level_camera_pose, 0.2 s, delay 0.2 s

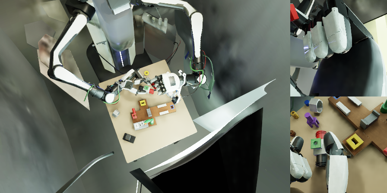R 5 1381 460, 61 78 -15, -31 6 -95, 40, tips 43 106 67, 46 41 73, 22 75 5, 35 74 -9, 46 75 -28. L 35 1221 427, -75 37 56, -61 -71 -35, 24, tips 39 -99 72, 39 -47 74, 22 -73 14, 36 -74 -2, 51 -73 -16. Camera 1452, 0 96 28, 100 0 0
R501845365561578485469506405040t500500500i500500500m500500500r500500500l500500500 L509805357425537556439429465024t500500500i500500500m500500500r500500500l500500500

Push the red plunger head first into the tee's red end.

R502850365561578483470503405046 L509805357425537556439429465013
